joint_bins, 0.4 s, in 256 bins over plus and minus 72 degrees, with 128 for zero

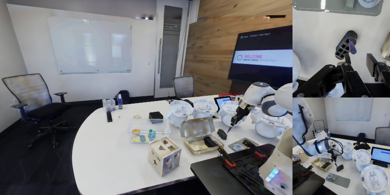R joints -102 37 52 -144 -100 162 27, 386 -243 179, 27 -10 -96, -16 98 -15, 32. Camera -150 634 655, 89 -29 -35, -29 -96 3

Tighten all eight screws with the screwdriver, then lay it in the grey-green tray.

130 132 126 130 124 126 133 91
